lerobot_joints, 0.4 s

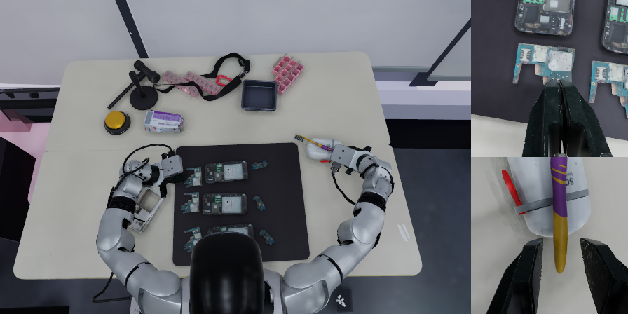R joints -54 -60 37 66 3 -18 51, 376 -350 57, 58 16 -80, 78 -39 49, 30. L joints -56 54 -48 33 -26 6 -69, 333 138 43, 10 -66 -75, -99 -16 1, 0. Camera -1 -19 989, 38 0 -92, -5 -100 -2
{"right_j1.pos": -54.5, "right_j2.pos": -60.3, "right_j3.pos": 36.8, "right_j4.pos": 65.9, "right_j5.pos": 3.0, "right_j6.pos": -18.4, "right_j7.pos": 51.1, "right_grip.pos": 37, "left_j1.pos": -56.5, "left_j2.pos": 54.2, "left_j3.pos": -48.0, "left_j4.pos": 32.7, "left_j5.pos": -25.6, "left_j6.pos": 6.2, "left_j7.pos": -69.2, "left_grip.pos": 0}

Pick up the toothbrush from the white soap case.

{"right_j1.pos": -54.0, "right_j2.pos": -60.8, "right_j3.pos": 36.1, "right_j4.pos": 66.2, "right_j5.pos": 3.8, "right_j6.pos": -18.7, "right_j7.pos": 50.7, "right_grip.pos": 0, "left_j1.pos": -56.5, "left_j2.pos": 54.2, "left_j3.pos": -48.0, "left_j4.pos": 32.7, "left_j5.pos": -25.6, "left_j6.pos": 6.2, "left_j7.pos": -69.2, "left_grip.pos": 0}
